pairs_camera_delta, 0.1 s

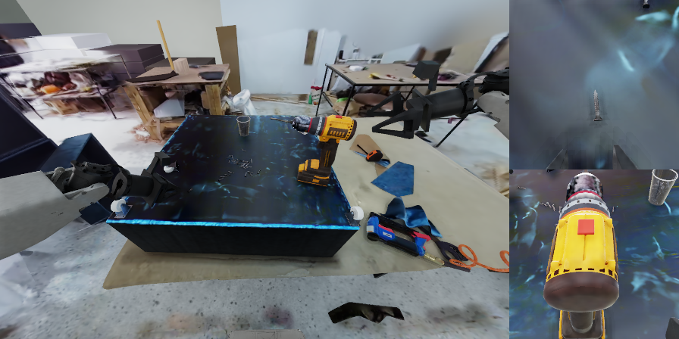R 319 -132 423, -84 11 52, 33 -65 68, 89. L -260 65 523, 43 19 89, 78 43 -46, 26. Base. Head 0 43. Camera 450, -1 -72 -69

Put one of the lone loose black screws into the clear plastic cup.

R: position x=+0 y=+0 z=+0 grip=+1 | L: position x=+1 y=+1 z=+2 rotation rx=-0.1 ry=+0.1 rz=+0.0 grip=-1 | base forward=+0 left=+0 turn_left=+0.0
